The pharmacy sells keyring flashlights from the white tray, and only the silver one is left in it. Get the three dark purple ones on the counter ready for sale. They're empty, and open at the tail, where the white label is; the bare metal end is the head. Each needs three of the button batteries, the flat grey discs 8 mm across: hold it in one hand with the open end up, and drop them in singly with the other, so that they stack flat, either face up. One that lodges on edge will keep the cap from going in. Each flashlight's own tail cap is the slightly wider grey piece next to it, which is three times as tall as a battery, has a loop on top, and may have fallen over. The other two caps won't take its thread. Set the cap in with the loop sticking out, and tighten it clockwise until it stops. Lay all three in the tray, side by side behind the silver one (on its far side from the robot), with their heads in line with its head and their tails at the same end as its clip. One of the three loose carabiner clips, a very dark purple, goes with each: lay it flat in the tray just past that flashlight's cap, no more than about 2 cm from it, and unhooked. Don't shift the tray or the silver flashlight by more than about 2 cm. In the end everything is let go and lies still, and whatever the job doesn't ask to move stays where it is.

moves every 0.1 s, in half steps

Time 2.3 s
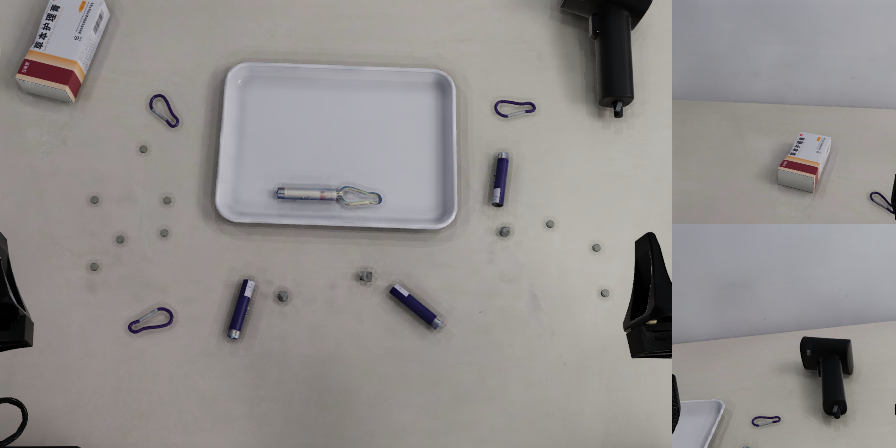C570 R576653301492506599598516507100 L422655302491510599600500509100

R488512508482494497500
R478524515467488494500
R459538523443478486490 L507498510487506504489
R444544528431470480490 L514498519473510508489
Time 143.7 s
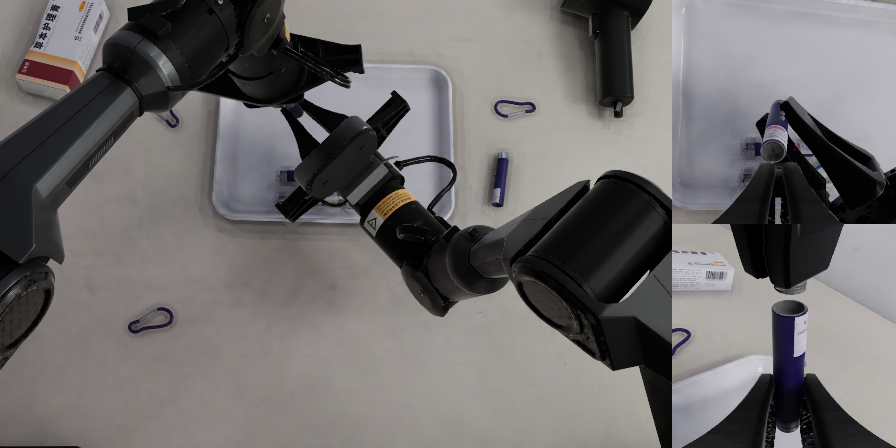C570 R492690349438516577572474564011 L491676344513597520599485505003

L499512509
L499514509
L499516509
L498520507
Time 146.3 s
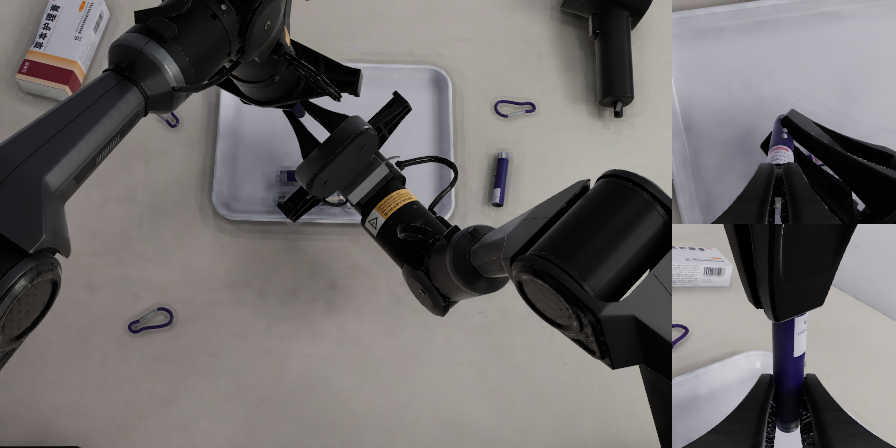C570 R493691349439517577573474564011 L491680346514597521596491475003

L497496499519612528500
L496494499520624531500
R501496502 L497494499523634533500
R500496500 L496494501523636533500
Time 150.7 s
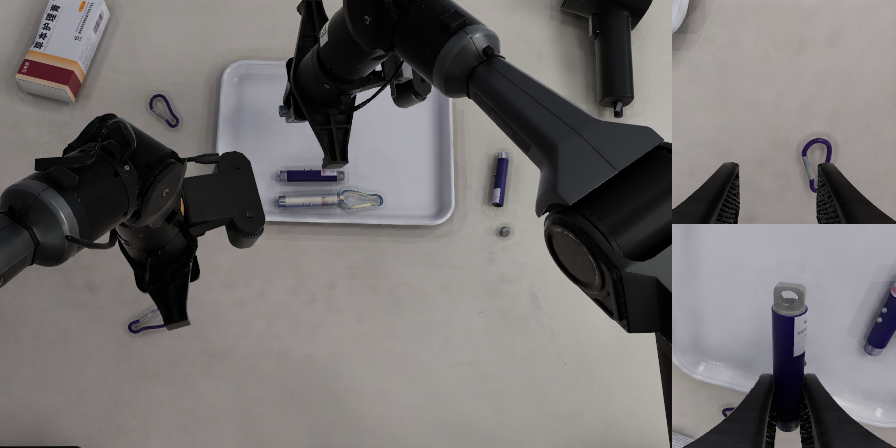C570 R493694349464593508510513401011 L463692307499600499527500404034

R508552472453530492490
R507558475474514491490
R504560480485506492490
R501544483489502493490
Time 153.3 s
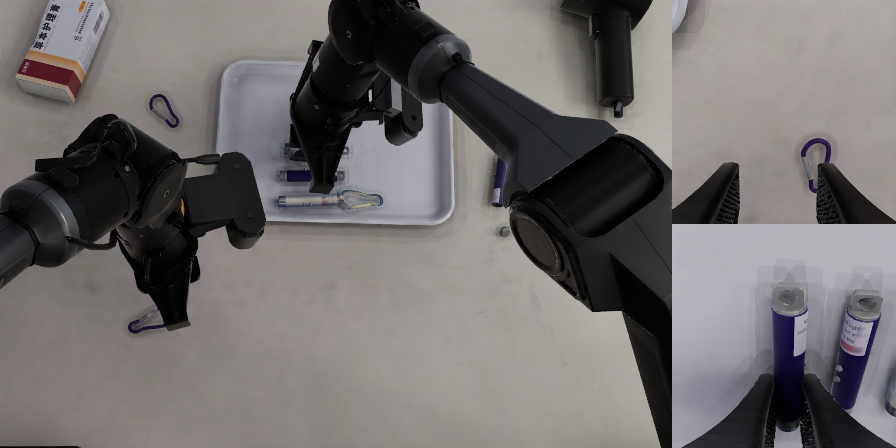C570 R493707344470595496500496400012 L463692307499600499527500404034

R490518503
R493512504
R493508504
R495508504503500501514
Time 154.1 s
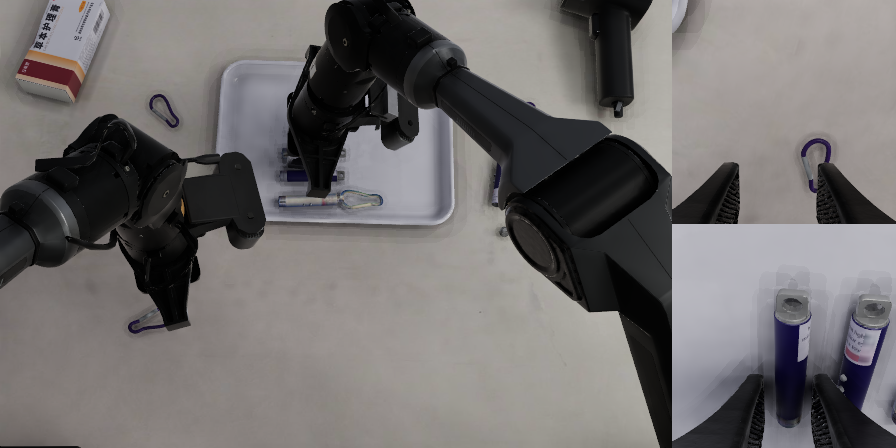C570 R493709344470595497500497400022 L463692307499600499527500404034

R497502503
R499482503
R499462503
R503438501
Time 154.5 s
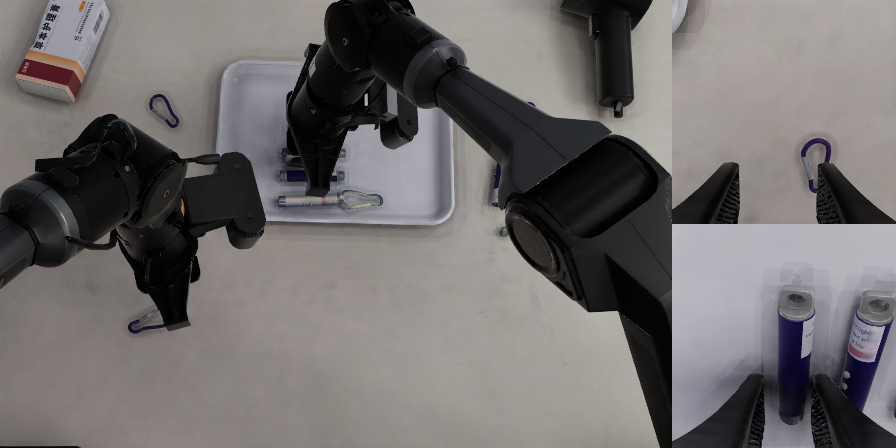C570 R492708344470595497500497400022 L463692307499600499527500404034

R503416503
R537422505509478495500
R572438509518458490500
R616464510526430481500
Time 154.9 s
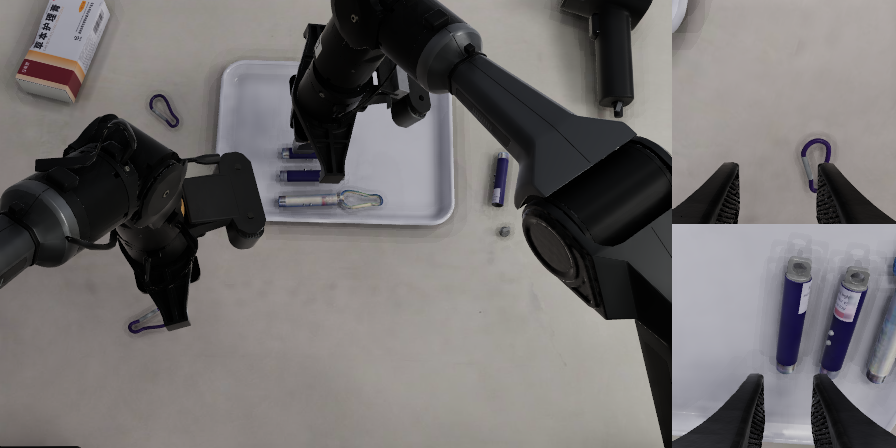C570 R496698344471596498514502401022 L463692307499600499527500404034

R651486507528412475500
R669496497526398471506
R670496488524392469506
R665494480521386473506
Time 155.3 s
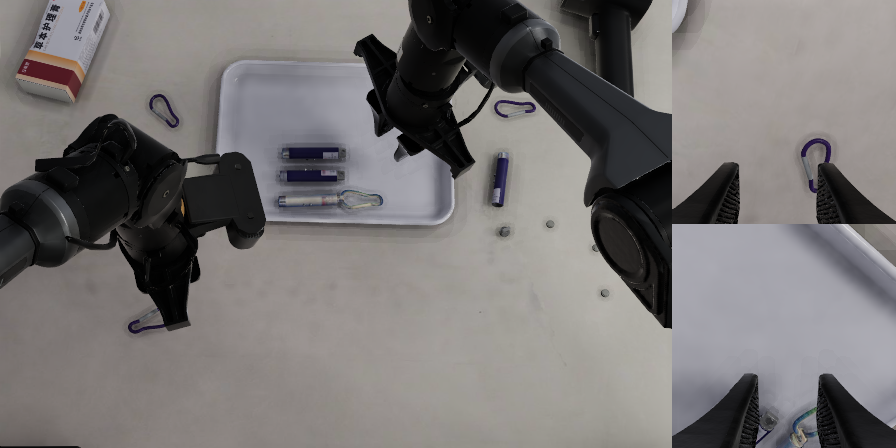C570 R522699342486599497564506423027 L463692307499600499527500404034

R659492473517382474500
R640492473512390477500
R621492472507400481500
R583502482504430486500
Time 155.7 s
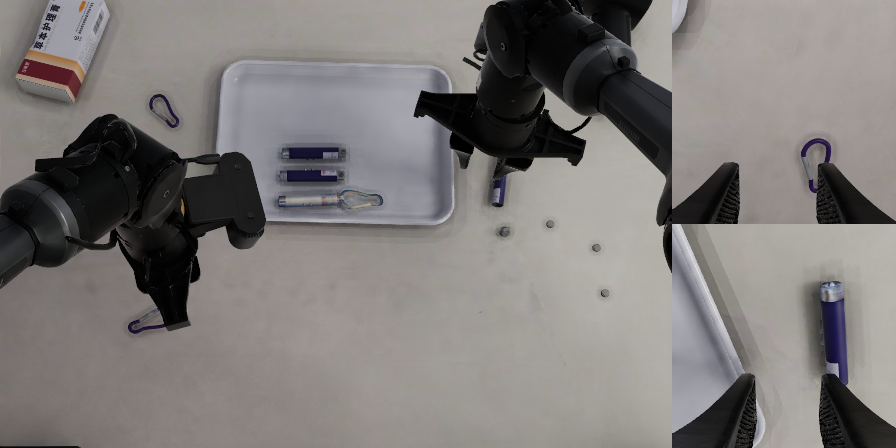C570 R543699336498600495596500472029 L463692307499600499527500404034

R554512491503454491500
R528526502505478494500
R516532505506490498500
R511538507506496498500
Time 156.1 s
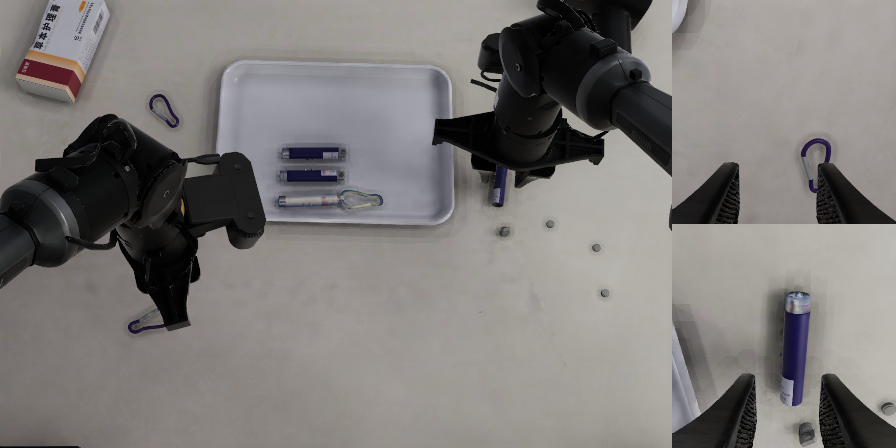C570 R547704335500600496599499485029 L463692307499600499527500404034

R508544506
R508538504
R508530506
R508522506
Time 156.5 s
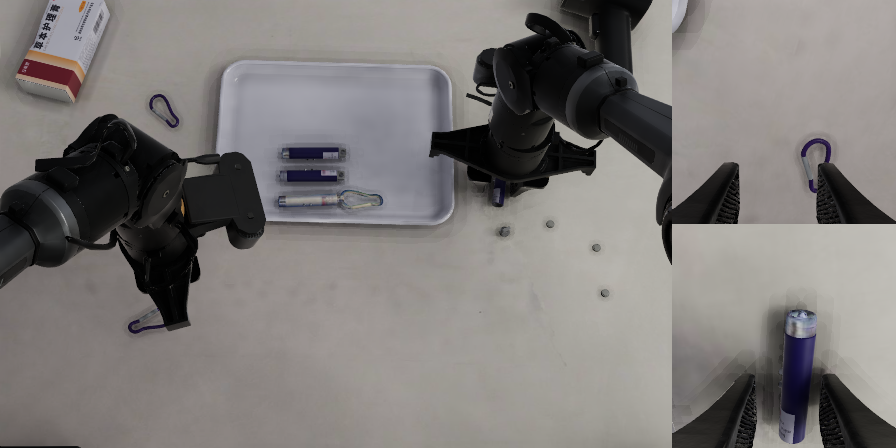C570 R548710335501600496599499486029 L463692307499600499527500404034

R508520506
R509512503
R509508503
R509510503
R509508503
R509508503
R507508502
R508508504
R509508503
R509508503
R509508503
R507508502
R507508502
R507508502
R507508502500500500495
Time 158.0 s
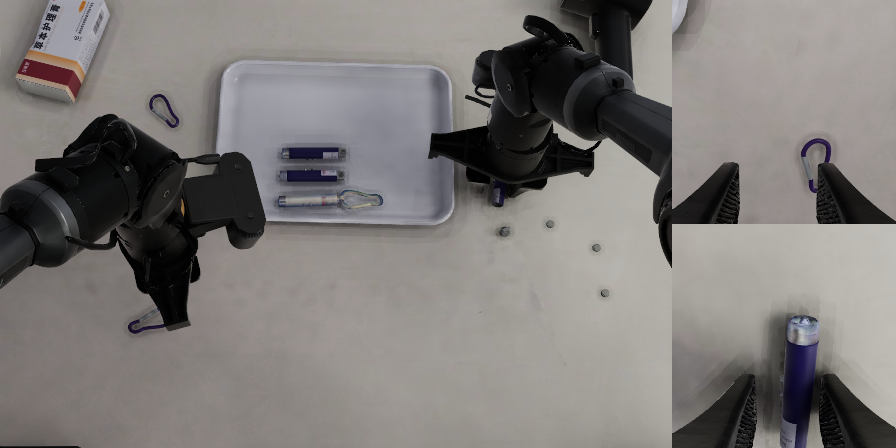C570 R547711335501600497599499486028 L463692307499600499527500404034

R507508502500498500495
R507508502499498498491
R508508500499500498491
R510508499499500498494
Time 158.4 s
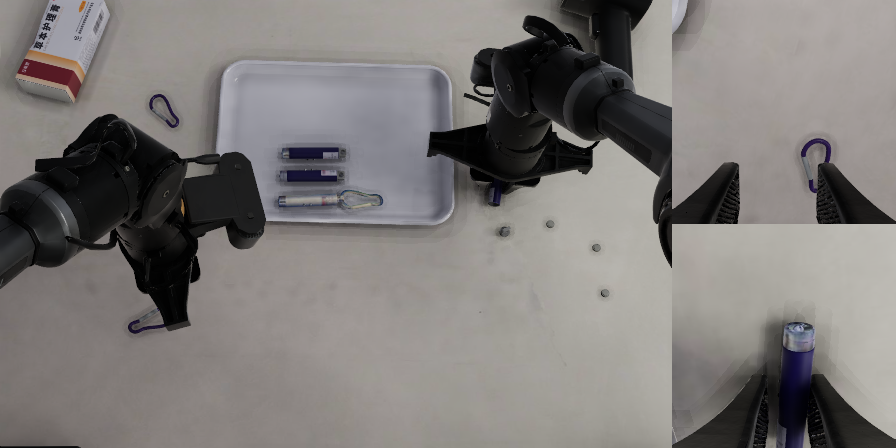C570 R547711336500600498599500487018 L463692307499600499527500404034

R510508497
R511508494
R509506495
R509508495
R509508495497502497495
R509506495497502497495
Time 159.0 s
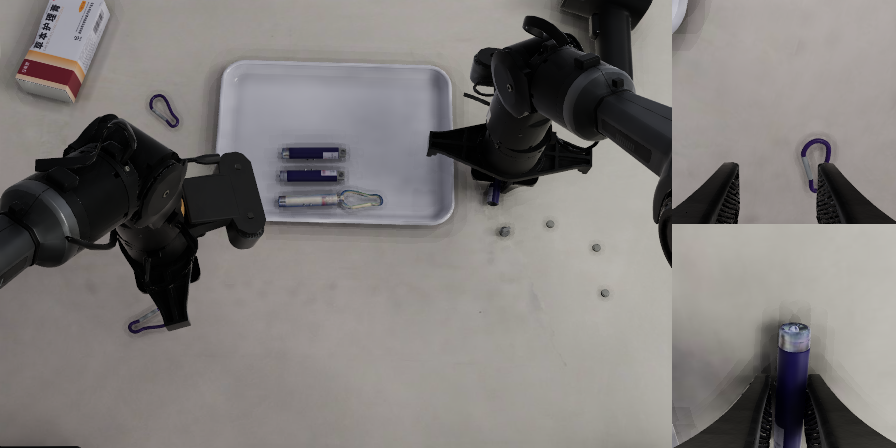C570 R547711336500600499599500487014 L463692307499600499527500404034

R509506495497500497493
R511506494497500497494
R511508494497500497495
R511508494497500497495
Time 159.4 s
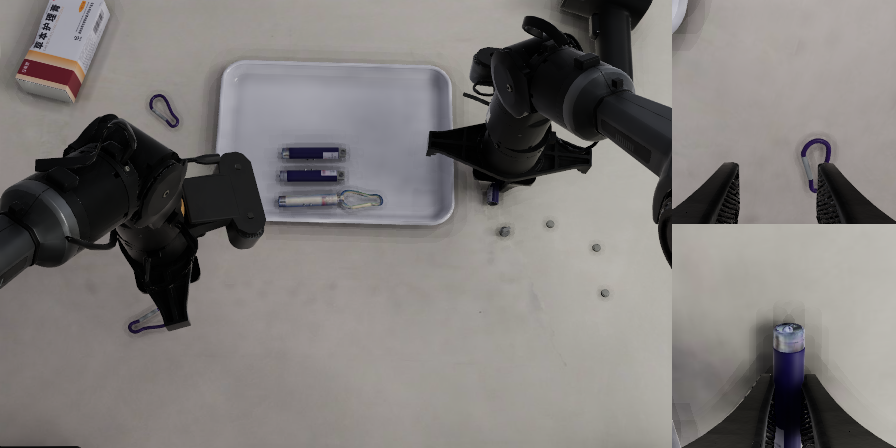C570 R547711336500600499599500487011 L463692307499600499527500404034

R511506494495500497495
R511506494497500497506
R511506494
R511482494
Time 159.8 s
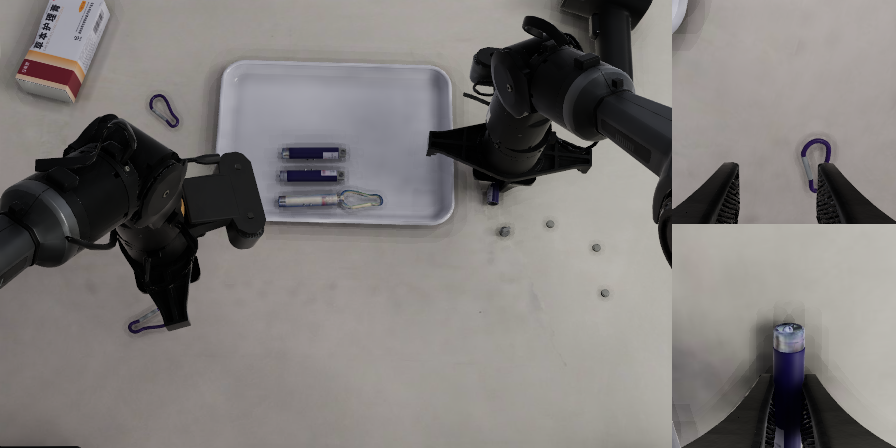C570 R547711336500600499599500487012 L463692307499600499527500404034

R511456494
R490438482497482499500
R466420473503464501500
R427422456508428504500
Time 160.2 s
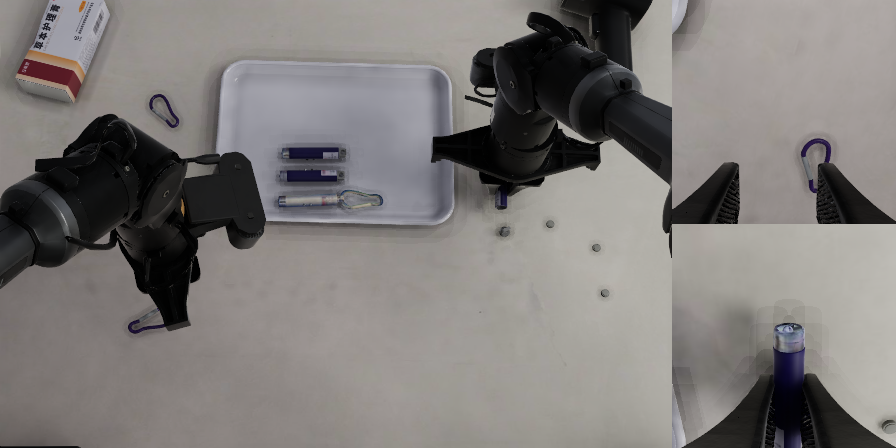C570 R548707334502600496600498493012 L463692307499600499527500404034

R397436434510400505500
R390462409508380504500
R392480398505374503500
R406494400503378501500
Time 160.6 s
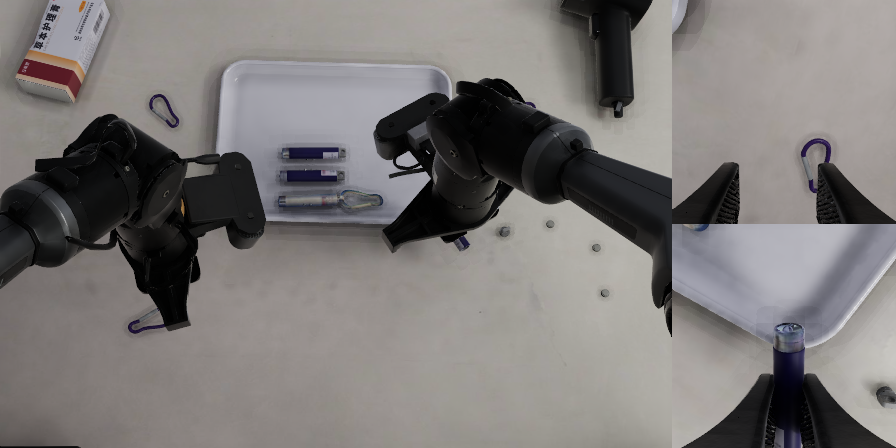C570 R531702318502600497582500557012 L463692307499600499527500404034

R412502406500384500500
R435512432501412502500
R455520456503438503500
R473528479503468503500
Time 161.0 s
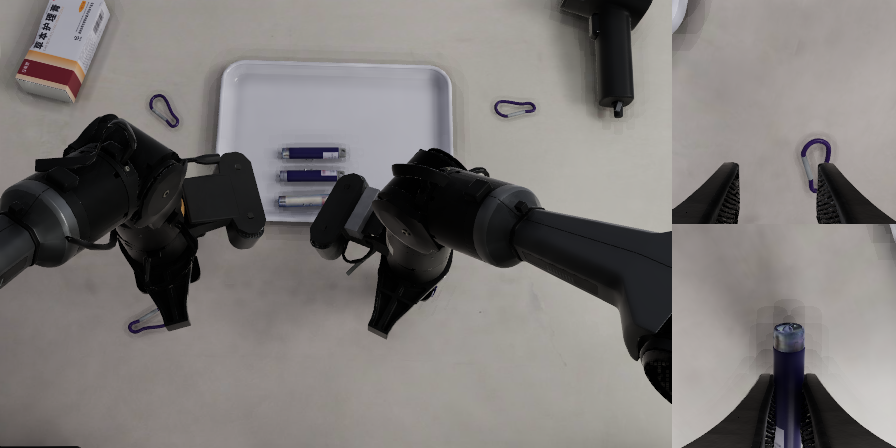C570 R522706306504600497547501588012 L463692307499600499527500404034

R483534493503486503500
R487526500503494503500
R486516502503496503500
R486504502
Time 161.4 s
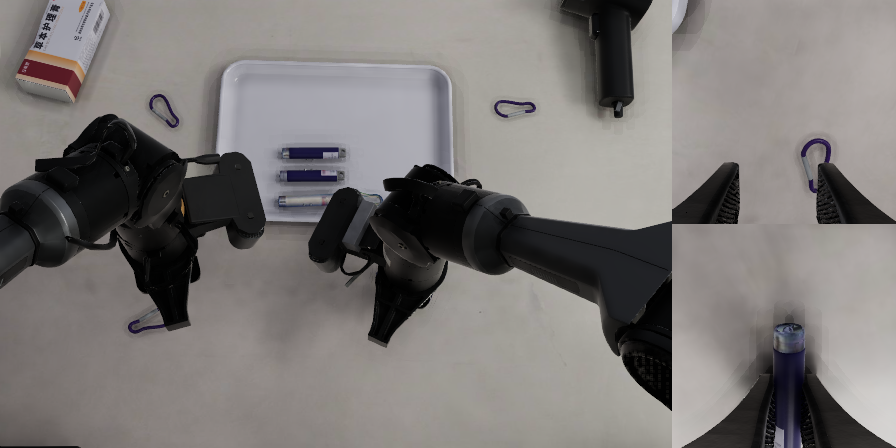C570 R522711306504600498545500589012 L463692307499600499527500404034

R489502499
R489502499501498502514
R489502499501498502513
R489502497501498502508
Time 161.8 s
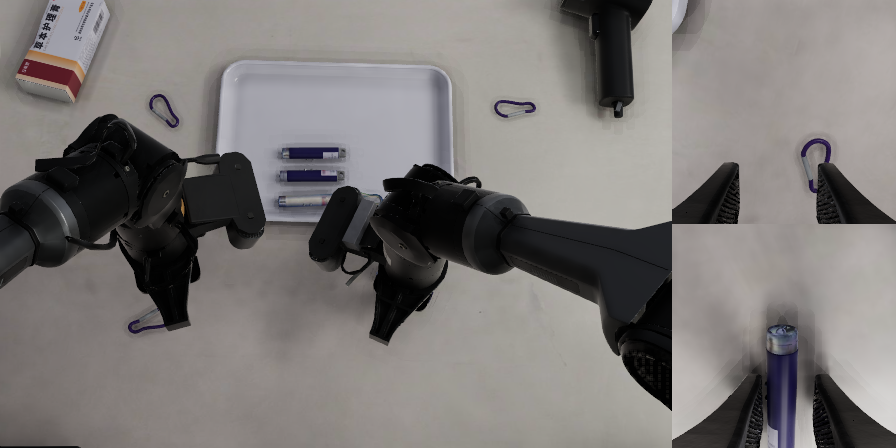C570 R522711307504600499544499590023 L463692307499600499527500404034

R489502493
R489502493
R489502493
R490482495
R490462495
R494438495
R499414503
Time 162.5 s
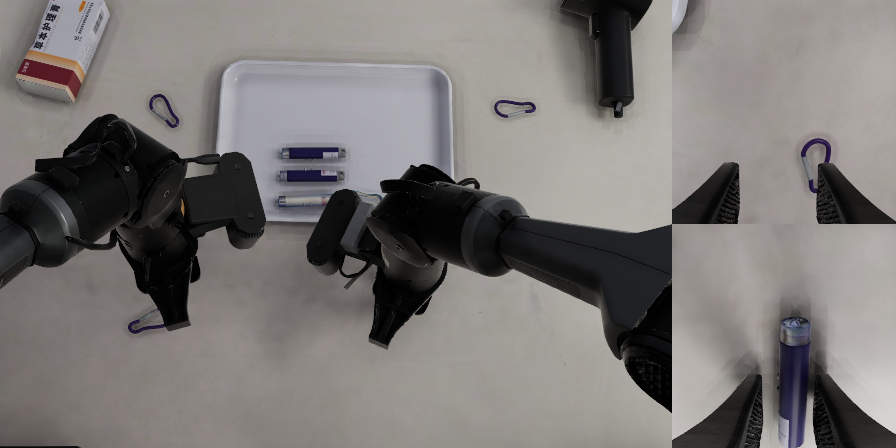C570 R522708306505600498543500590023 L463692307499600499527500404034

R538422520502514508500
R578444534504530511500
R620472536506544513500 L524502509499512504500
R644490530506550513500 L549504516500524506500
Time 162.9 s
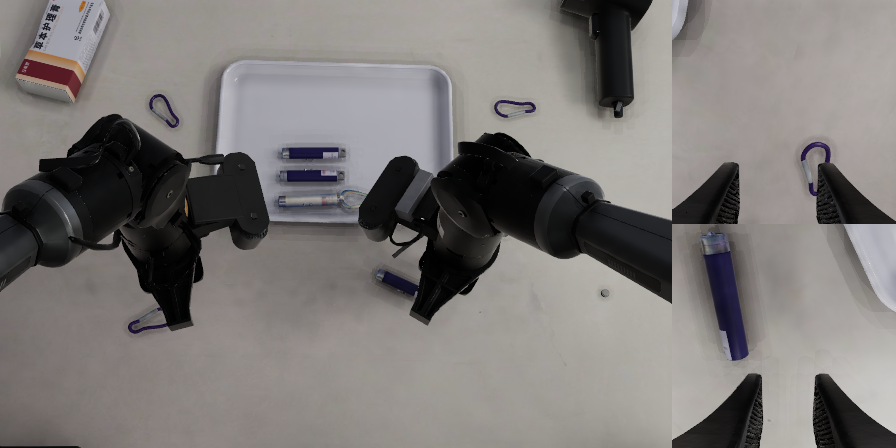C570 R536702309502600497557502582023 L465691307499600500525500403034

R648496518511554513500 L594510525502542512500
R648496510514556512500 L620514527503556518500
R644496492518558511500 L638518520504564520500
R642498478520560510500 L644518511507566521500
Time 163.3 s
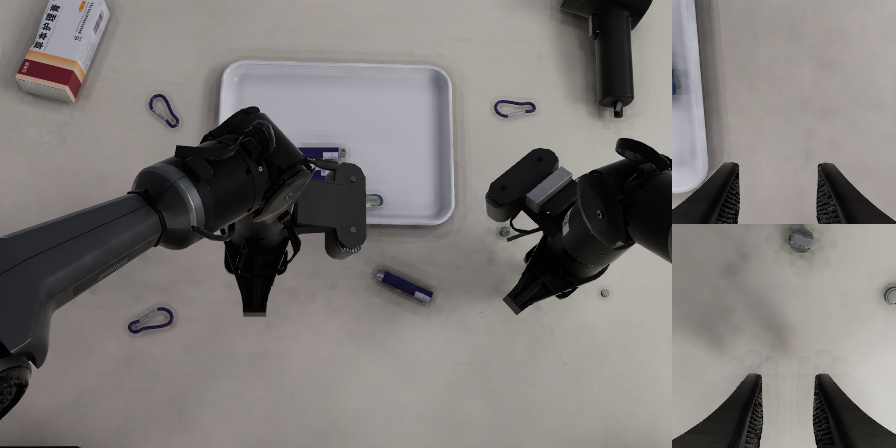C570 R558704308497600501578502563023 L483693311495600503500503400034

R614498475519552509500 L646518498510562518500
R589496476517542507500 L645518488512560517500
R548490491514524504500 L619514484511548513500
R522486504511512503500 L593512483510538512500
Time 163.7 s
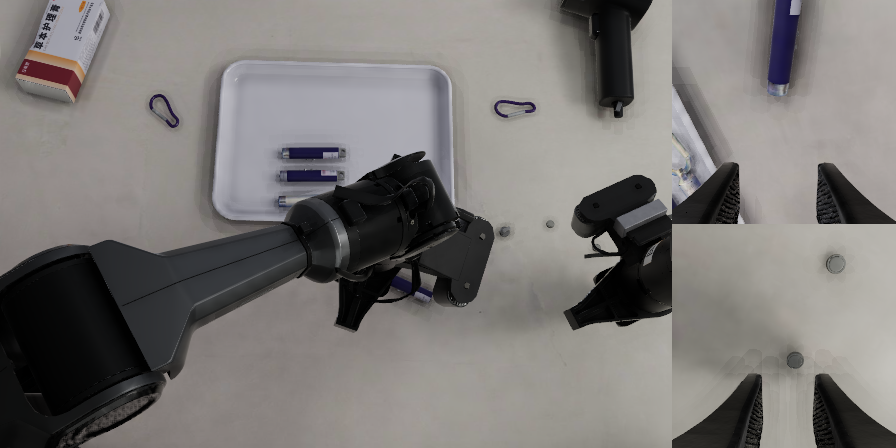C570 R575706302495600508591502541023 L511696309491599513465509407034

R506484511509504501500 L548508491505522509500
R502486512509502501500 L516506499502512508500
R501486510507502502500 L497504505500504508500
R501486510506502500500 L494504506502502506500
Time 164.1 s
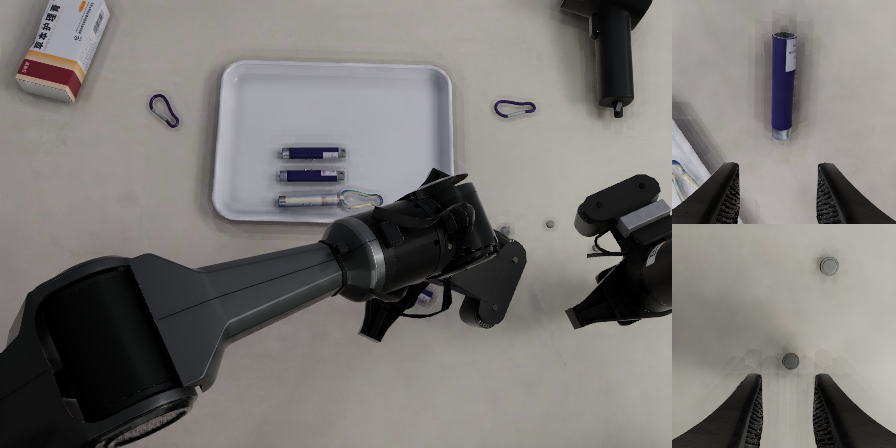C570 R575705303495599510591501540023 L516697308491598515459509409034

R500488508 L492504507502502506500
R499492504 L492504507
R501494502 L494504506
L495504504
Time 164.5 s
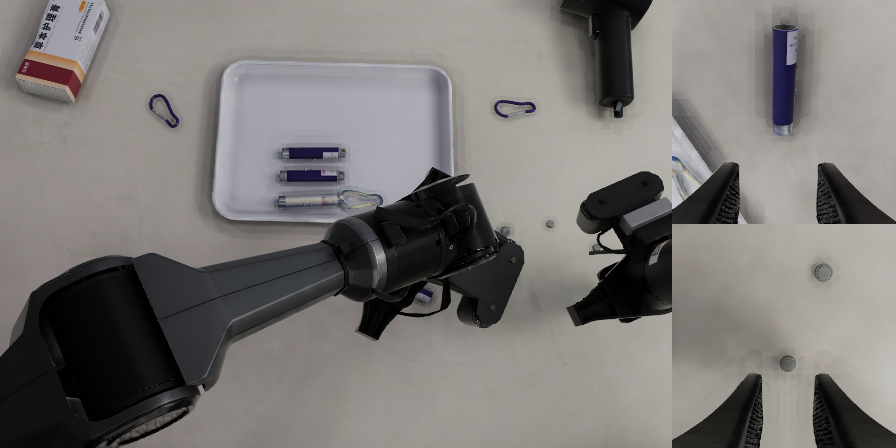C570 R575704304494599512592501540023 L515697308489598515458509410034

hold
hold
hold
hold
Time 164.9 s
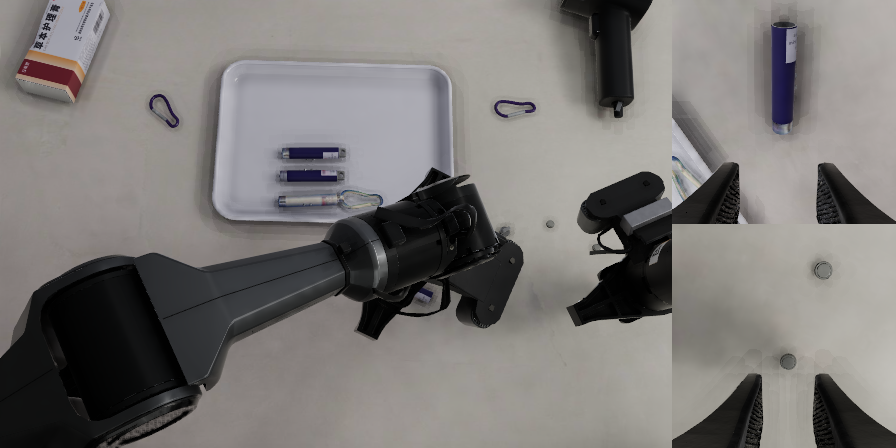C570 R575704303494599511592501539023 L515697309488598515457509410034

hold
hold
L504518501499500503500
L506538500
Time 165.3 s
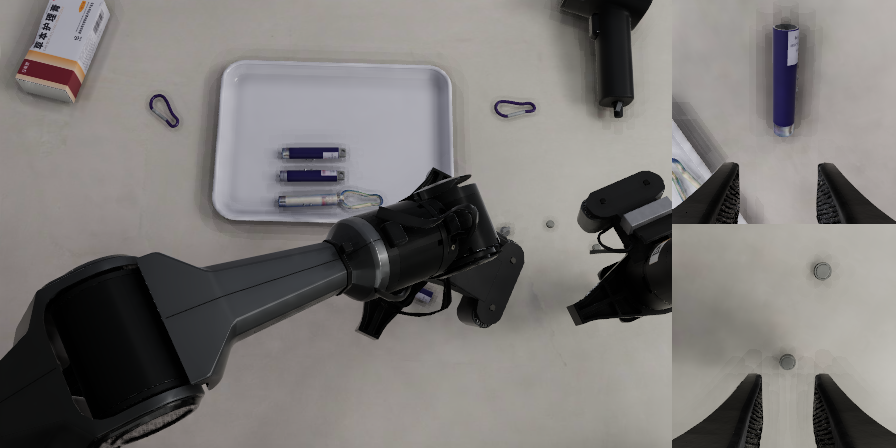C570 R575704303494599511592501539023 L515698309488598515457509410034

R499516504500500500496 L508554500497498505500
R496532508 L511564501
R497538509 L513556500499498503500
R497538505 L515544502
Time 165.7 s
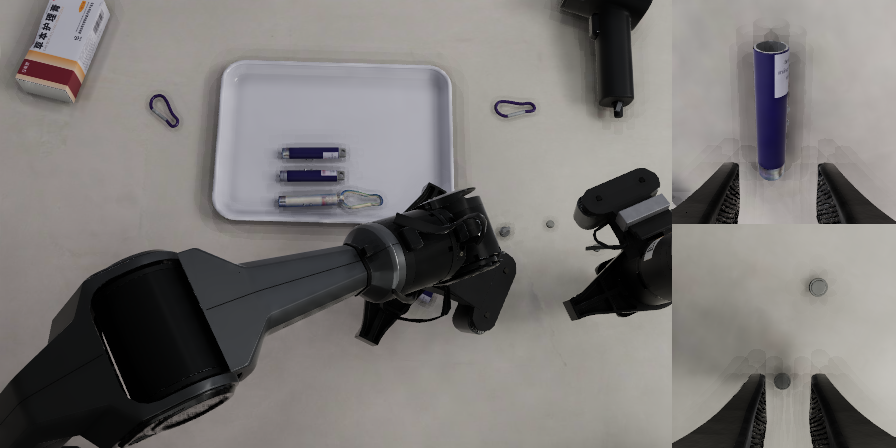C570 R575707306495599512592500539020 L514708309482598512458504409034

R497534497 L513530502
R498532492 L513524500
R499524490 L513514500
R499518490 L510508499
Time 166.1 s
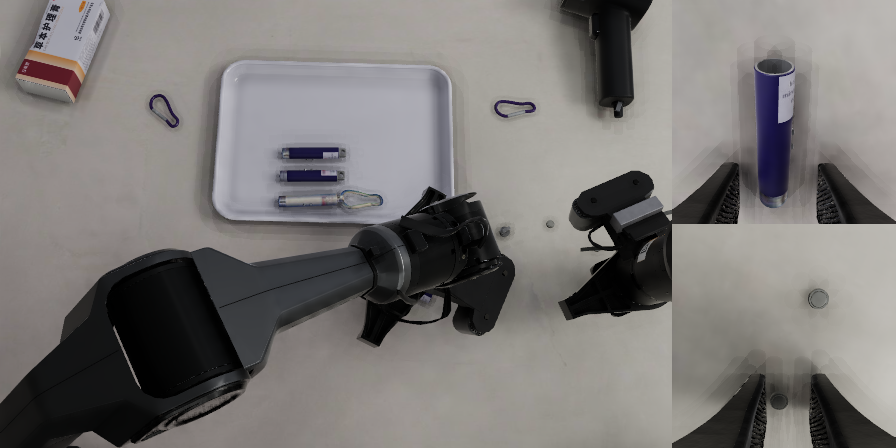C570 R575710306495599513592500539020 L515711309482598512458504409034

R498514488 L510508499
R498512488 L510508499
R498512488 L510508499
R498512488 L510508499
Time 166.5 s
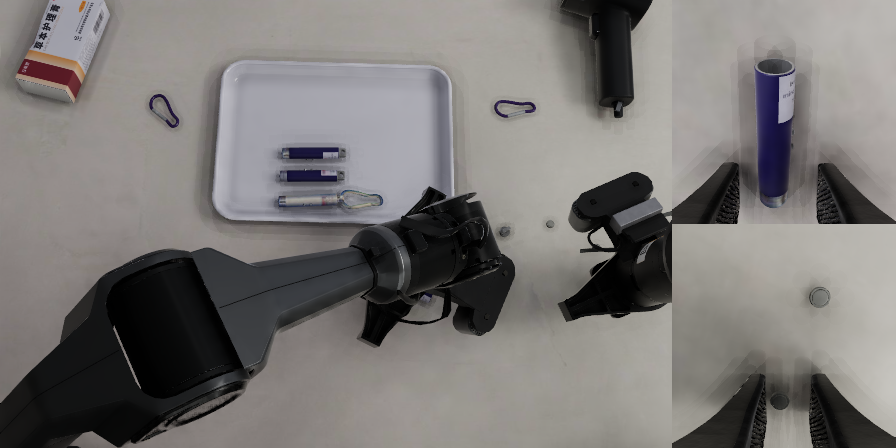C570 R575711306495599512592500539020 L515711309482598513458504409034

R499510490 L508506500
R498506494 L508506500
R499504496 L508506500
R499504496 L506506498
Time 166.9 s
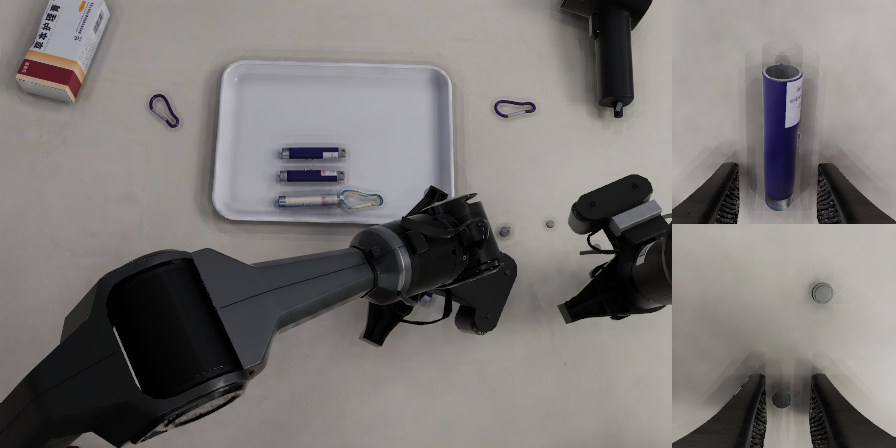C570 R575711305495599512592500539020 L515711309483598513458505409034

R498506494 L503506497
R498506494 L503506497
R499504496 L503506497
R499504496 L503506497
R498504494 L503506497
R499504496 L503506497
R499506496 L503506497
R498506494 L503506497
R498504494 L503506497
R499504496 L505502496
R499506496 L509498495
R499506496 L511502494
R498504494 L510508493
R499504496 L505506494
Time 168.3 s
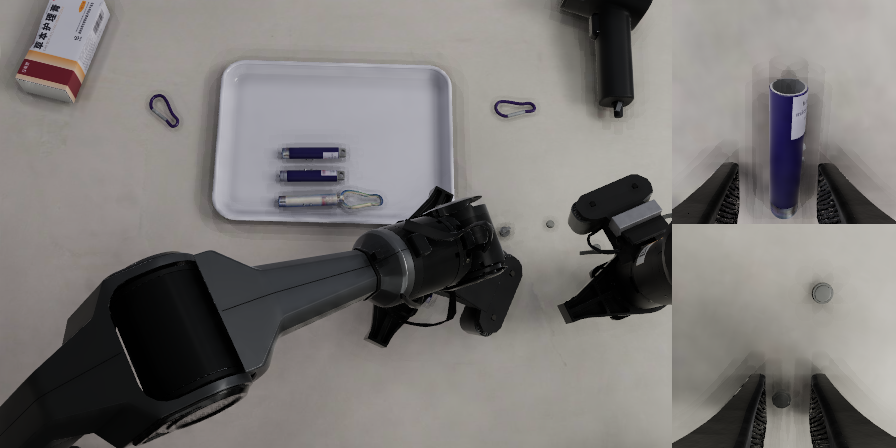C570 R575711305495599512592500539020 L517710309484598514458506409034

R499506496 L501506496
R499506496 L501506496498500501495
R499504496 L501506496498500501495
R499504496 L499506496499500503491
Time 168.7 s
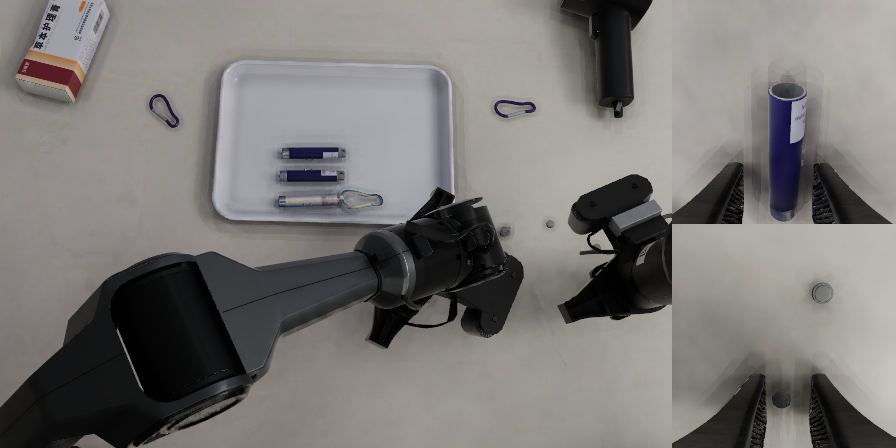C570 R575711305495599512592500539020 L517711309484598514458507410030

R498506494 L499506496499500503491
R499506496 L499506496499498503491
R499504496 L497506499499498503492
R499504496 L496506499499498503494
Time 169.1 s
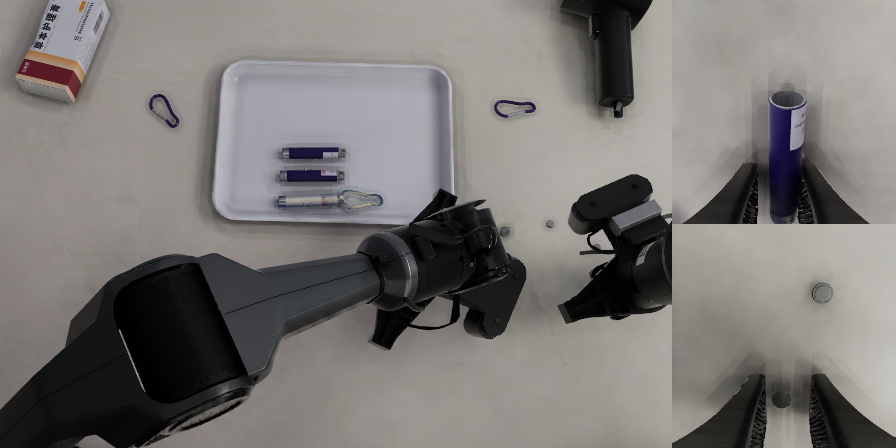C570 R575711305495599512592500539020 L518711309485598515458507410017

R498506494 L494506500
R498506494 L494504500
R499504496 L494504500
R499504496 L494504500
R499506496498500501495 L495504497499500503495
R498506494498500501495 L495504497499500503495
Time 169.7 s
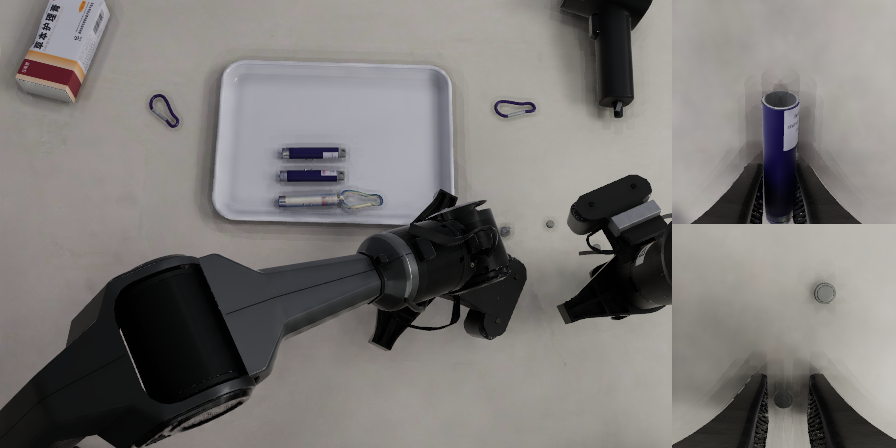C570 R574711305495599512592500539017 L518711309484598514458507410013

R499504496500500500491 L496504499498500501494
R501504496500500500492 L496504499498500501494
R501504496500500500494 L496504499498500501495
R501504496500500500495 L497504497498500501506
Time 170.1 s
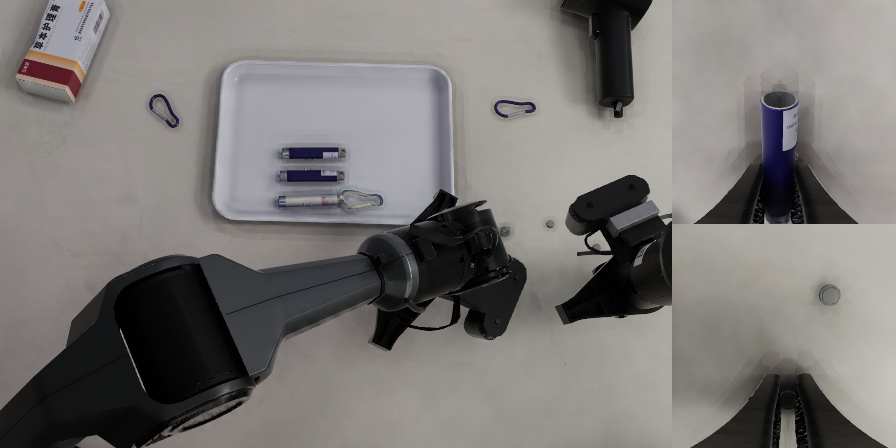C570 R574711305494599512592500540007 L518711308484598514458507410012

R501504496498500501495 L497504497
R501504497498500501495 L497504497
R501504497498500501495 L497504497
R503504497500500500506 L497504499
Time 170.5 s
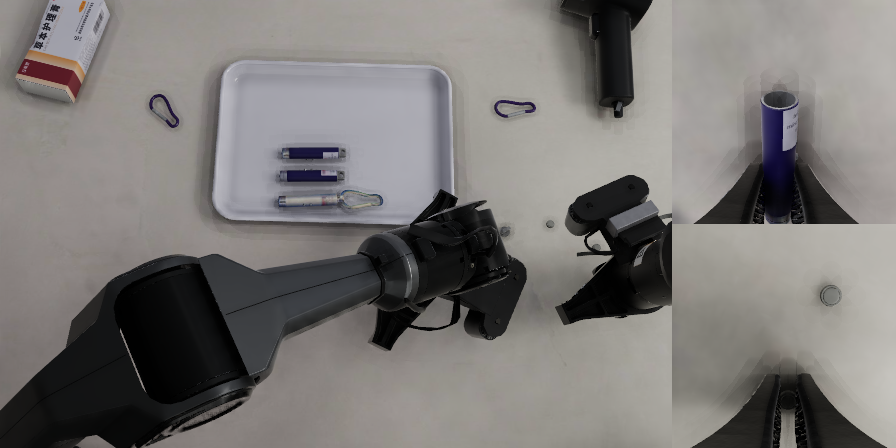C570 R574711305494599512592500540007 L518711308484598514458507410012

R503504497 L497504499
R503504497 L497478497
R503504495 L497450497
R503504495 L503424503502496493500
R503504497 L512398511505492484500
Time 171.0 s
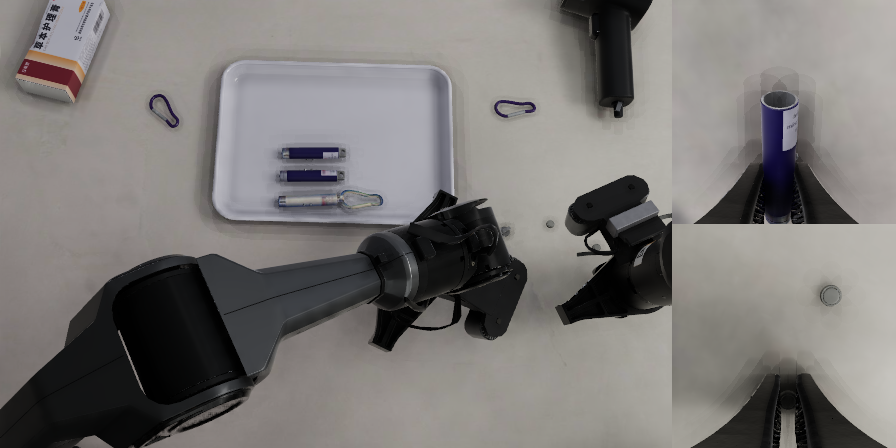C570 R574711305494599512592500540007 L518710308484598513458506409012

R503504497 L519398519511484461500
R503504495 L520412523516476443500
R503504495 L522432524516468430500
R503504497 L529442526518466425500
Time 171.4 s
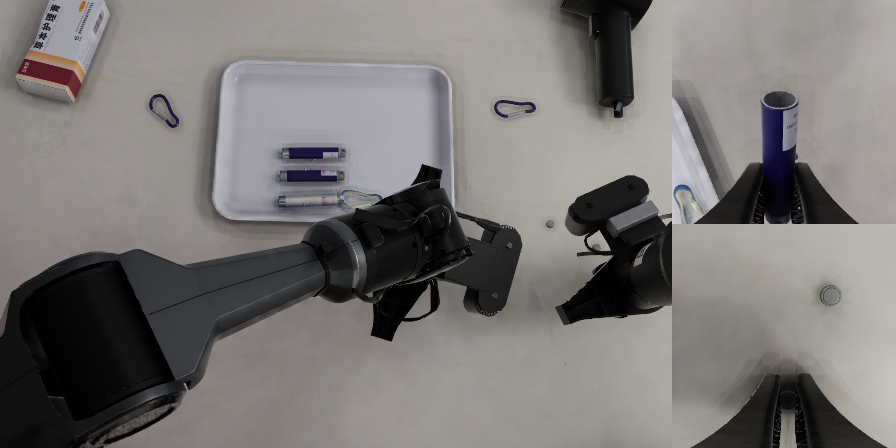C570 R574711305494599512592500540007 L520700311508598519474521406012

R503504497 L532442528516466424500
R503504495 L535440531515464422500
R503504495 L535436533513464421500
R503504497 L535434533510464419500
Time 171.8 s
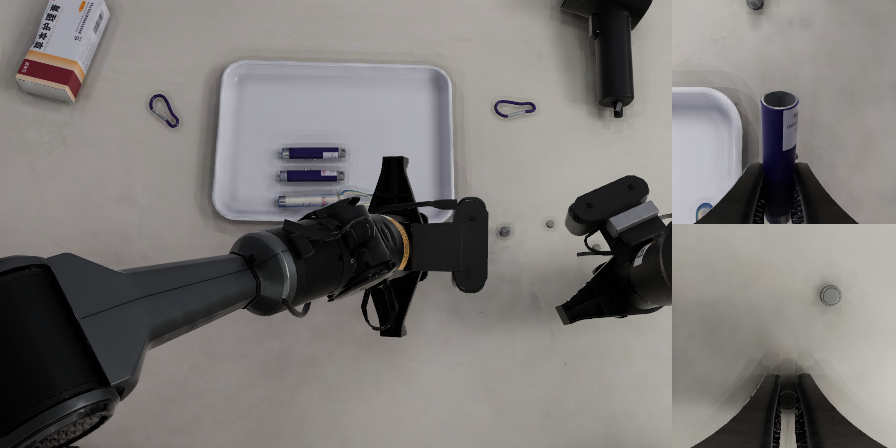C570 R574711305494599512592500540007 L524698314540587530503532405012

R503504497 L535434533508466420500
R503504497 L534434535506466419500
R499478496 L535436537506468419500
R495450497 L533438538505468417500
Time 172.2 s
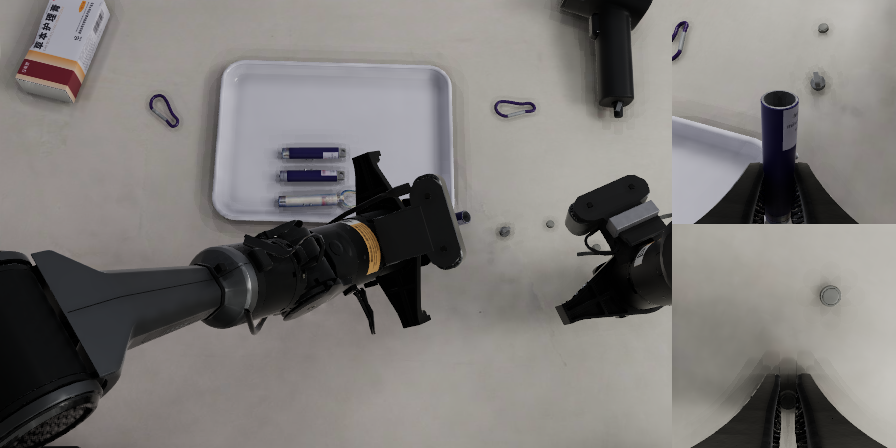C570 R574710305494599513592500540007 L529694319564564541532526409012

R470412503498492501500 L533450538503470417500
R445380513498486501500 L528464537501474418500
R425362521500480500500 L525474534501478424500
R417356522499478498500 L522476531501482429500
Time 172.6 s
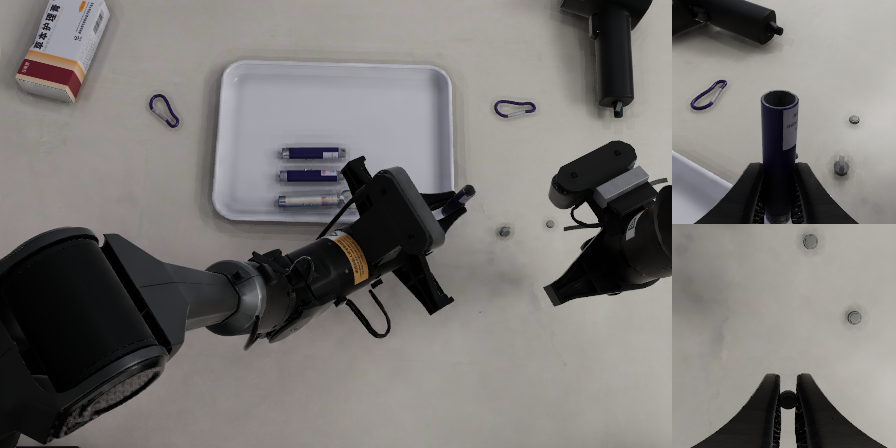C570 R567696307493599511589501546007 L533694323577539551551511415012

R418384526499482498500 L515488522501488451500
R420412531499486498500 L511496513502494472500
R425448540500494500500 L509504508504498486500
R426476546 L509506508503500491500
